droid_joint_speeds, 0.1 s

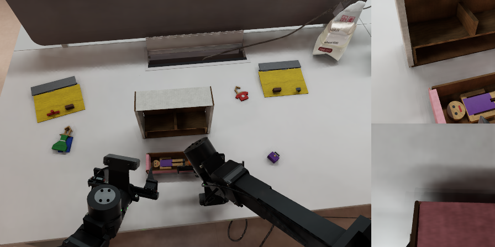R joints 34 118 82 -24 20 -150, 440 -75 39, 56 -2 -83, 3 100 0, 9. L joints -26 96 39 32 -12 -2, 413 126 94, 87 -24 -43, -28 -96 -2, 87. Camera 155 7 756, 50 -3 -87, -8 -100 0

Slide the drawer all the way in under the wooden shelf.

[-0.04, 0.07, 0.07, 0.06, 0.00, -0.02, 1.00, -0.18, 0.31, 0.04, 0.35, -0.45, -0.18, 0.00]
